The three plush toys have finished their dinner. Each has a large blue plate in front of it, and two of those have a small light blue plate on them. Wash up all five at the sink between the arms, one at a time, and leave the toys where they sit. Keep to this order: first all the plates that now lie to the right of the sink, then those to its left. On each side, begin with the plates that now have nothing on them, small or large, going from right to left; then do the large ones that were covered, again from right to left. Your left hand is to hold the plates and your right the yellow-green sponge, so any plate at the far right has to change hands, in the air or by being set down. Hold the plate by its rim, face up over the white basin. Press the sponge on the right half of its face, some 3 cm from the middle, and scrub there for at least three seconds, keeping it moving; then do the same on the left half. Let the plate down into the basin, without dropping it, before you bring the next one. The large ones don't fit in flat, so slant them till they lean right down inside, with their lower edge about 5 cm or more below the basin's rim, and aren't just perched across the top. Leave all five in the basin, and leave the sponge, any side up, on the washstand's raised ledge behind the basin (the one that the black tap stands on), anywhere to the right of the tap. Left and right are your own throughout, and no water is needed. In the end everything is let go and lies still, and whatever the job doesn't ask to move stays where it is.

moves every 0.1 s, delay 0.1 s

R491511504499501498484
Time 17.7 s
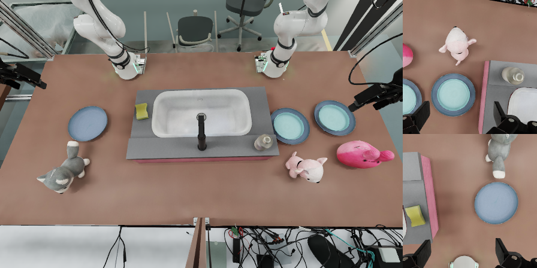C570 R353612337499599511400499501089e362564445 L624614311492599491401491489089e628567435

R482522508499503496484
R473532511498504494484
R478527513497503493500
R479526517496503492484
R481526519495503491484
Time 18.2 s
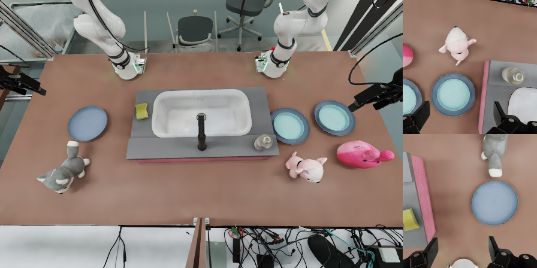C570 R344622338503599511400502505072e361564447 L624614311492599491401491489089e628567435

R480528520495503491485
R485523518495502492500
R484524518495503492484
R483526517495503492484
R480529518495504491484
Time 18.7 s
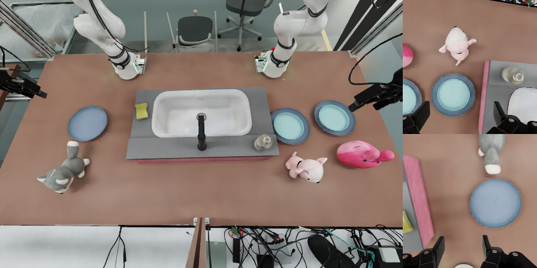C570 R335633343510599508401509509042e359564451 L624614311492599491401491489089e628567435

R485523515495503492500
R484523515495503492484
R483524515494503492484
R480527515494503491484
R485521514495503492500
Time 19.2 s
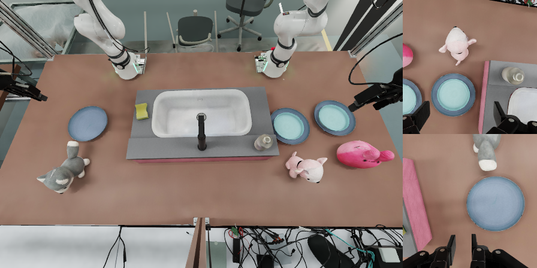C570 R326645347518598505402517513025e357563453 L624614311492599491401491489089e628567435

R484522514495503492500
R483524512494504492500
R480528512494504492500
R484523510495503493500
R482525509495503493500
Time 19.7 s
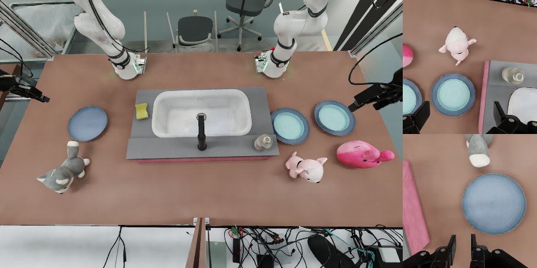C570 R317655353526597501405525517024e356564454 L624614311492599491401491489089e628567435

R480527507495504492500
R476532507495504492500
R479527505496504493500
R478528505497504493500
R477529504496504493500
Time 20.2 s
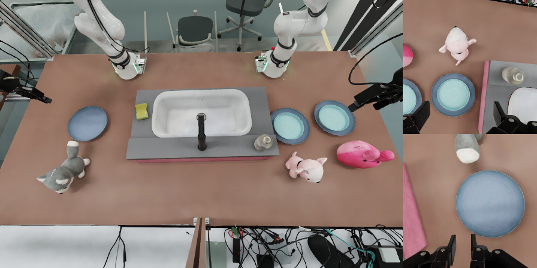C570 R309666357533594497408533520024e353564451 L624614311492599491401491489089e628567435

R474532505496504492500
R478526504496503494500
R477528505496504494500
R476529504496504493500
R473531505495504493500
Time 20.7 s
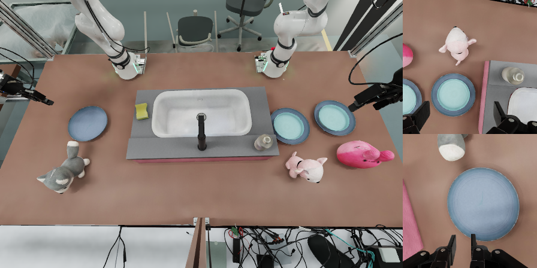C570 R300677361540591493412541523024e349566444 L624614311492599491401491489089e628567435

R476526504496504494500
R474527503496504494500
R472527502496504494500
R468530502496504493500
R472524501496503494500
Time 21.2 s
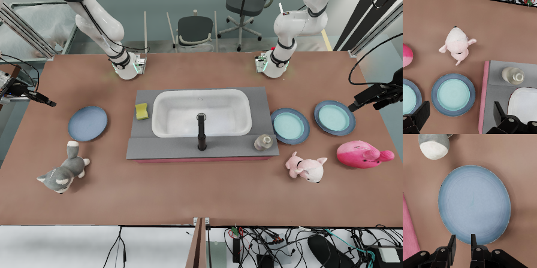C570 R292688365546588487416548526024e343569436 L624614311492599491401491489089e628567435

R471526502497503494500
R472526502497503493500
R471527502496503492500
R474522501496503493500
R475521501497503493500
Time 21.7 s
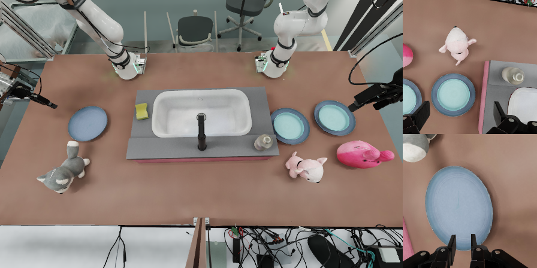C570 R283698369550585484420553528024e337574428 L624614311492599491401491489089e628567435

R479517500497502494500
R482514498496502495500
R484511497496502495500
R486508496496502496500
R488506496497501496500
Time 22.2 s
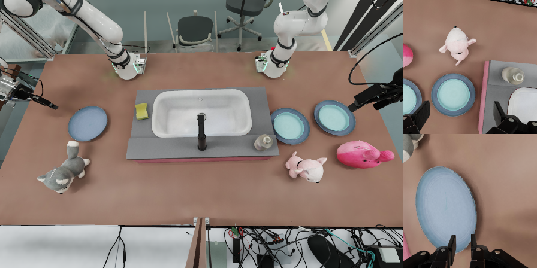C570 R276707372554582481424557530024e329581422 L624614311492599491401491489089e628567435

R490504495497501496500
R491503494496501496500
R491503494496501496500
R491504495496501497500
R493502494496501497500
